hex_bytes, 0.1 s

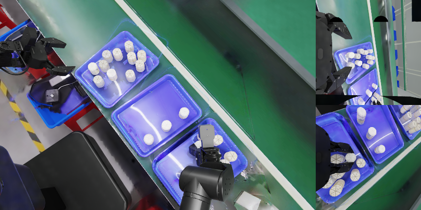R 174 971 104, -3 94 34, 100 0 9, 36. L -345 865 459, 68 67 32, 42 0 -91, 108. Camera 1021, 0 96 28, 100 0 0

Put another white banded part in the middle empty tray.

8167F97BA800800800FFF800800800800800800000
